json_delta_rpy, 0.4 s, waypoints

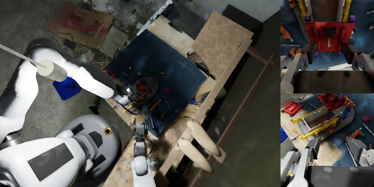R 442 -73 134, 45 63 -63, 81 -58 1, 59. L 560 92 116, 39 6 -92, 2 100 7, 55. Camera 463 -40 1087, 8 11 -99, 81 -59 0

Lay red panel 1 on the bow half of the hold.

{"right": {"position": {"x": -0.2, "y": 0.0, "z": -0.2}, "rotation": {"roll": 0.0, "pitch": 0.0, "yaw": 0.1}}, "left": {"position": {"x": -1.5, "y": -3.5, "z": -7.9}, "rotation": {"roll": 0.0, "pitch": 0.0, "yaw": 0.4}, "grip": 0.14}}
